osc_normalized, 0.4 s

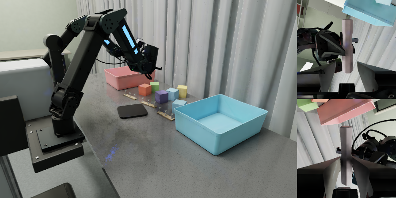R 482 30 241, 41 90 -15, -84 44 31, 20. L 491 40 270, 7 -100 -3, 94 7 -34, 46. Camera -80 -836 470, 52 76 -39, 82 -57 -1

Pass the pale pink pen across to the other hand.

[0.001, -0.002, 0.001, 0.000, 0.000, 0.000, 1.00, -0.017, 0.189, -0.008, 0.002, -0.003, 0.014, 0.46]
